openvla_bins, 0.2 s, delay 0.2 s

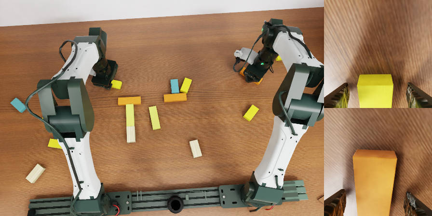R 365 -133 863, 2 34 94, 62 -74 26, 57. L -210 -106 861, 3 33 94, 24 -92 31, 57. Camera 787, -1 -33 -94

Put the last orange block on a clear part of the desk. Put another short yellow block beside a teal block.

128 123 121 131 129 127 56 128 125 122 131 127 128 55
